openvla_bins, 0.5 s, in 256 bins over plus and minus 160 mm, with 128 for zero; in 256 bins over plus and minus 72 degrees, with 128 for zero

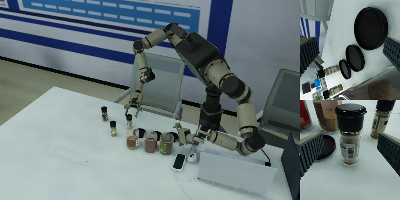R -128 104 1963, -22 80 -56, -97 -13 19, 65. L 158 205 1814, -31 -1 95, 19 98 7, 75. Camera 1276, 0 -83 -56

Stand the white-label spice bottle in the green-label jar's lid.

124 144 116 128 128 128 209 128 128 128 128 128 128 254
